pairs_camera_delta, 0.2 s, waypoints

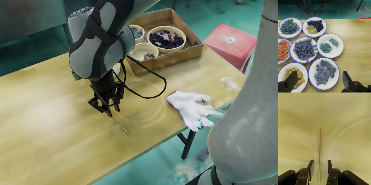R -90 64 812, 18 77 62, 72 -53 45, 30. L -517 86 313, -25 25 94, 85 -40 34, 88. Camera 702, 1 -65 -76

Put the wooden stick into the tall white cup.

R: position x=-10 y=-2 z=+8 rotation rx=+0.5 ry=+0.2 rz=+0.2
